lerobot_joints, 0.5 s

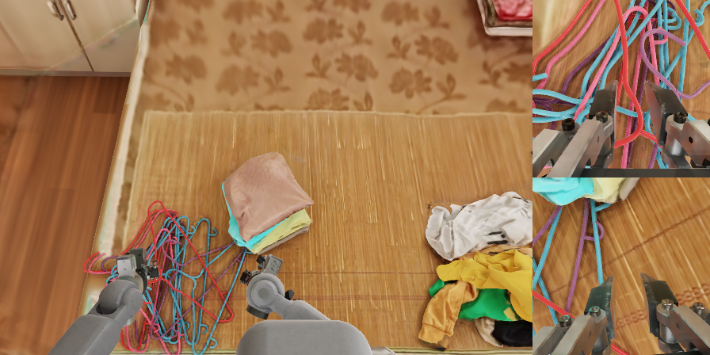R joints -48 82 -24 94 88 -11 74, 387 82 82, 38 15 -91, -31 -91 -28, 24. L joints 77 -30 -13 -105 -75 25 -26, 417 391 118, 58 1 -81, 10 -99 6, 24. Camera 16 48 1469, 46 0 -89, 2 -100 1
{"right_j1.pos": -47.5, "right_j2.pos": 81.6, "right_j3.pos": -24.3, "right_j4.pos": 93.6, "right_j5.pos": 87.9, "right_j6.pos": -11.1, "right_j7.pos": 74.3, "right_grip.pos": 27, "left_j1.pos": 77.2, "left_j2.pos": -29.8, "left_j3.pos": -13.2, "left_j4.pos": -105.1, "left_j5.pos": -74.6, "left_j6.pos": 24.7, "left_j7.pos": -26.3, "left_grip.pos": 27}

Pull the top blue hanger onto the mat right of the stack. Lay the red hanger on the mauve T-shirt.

{"right_j1.pos": -44.2, "right_j2.pos": 84.7, "right_j3.pos": -29.2, "right_j4.pos": 87.7, "right_j5.pos": 89.8, "right_j6.pos": -6.4, "right_j7.pos": 72.8, "right_grip.pos": 27, "left_j1.pos": 71.8, "left_j2.pos": -30.9, "left_j3.pos": -8.1, "left_j4.pos": -101.8, "left_j5.pos": -75.5, "left_j6.pos": 24.5, "left_j7.pos": -27.4, "left_grip.pos": 26}
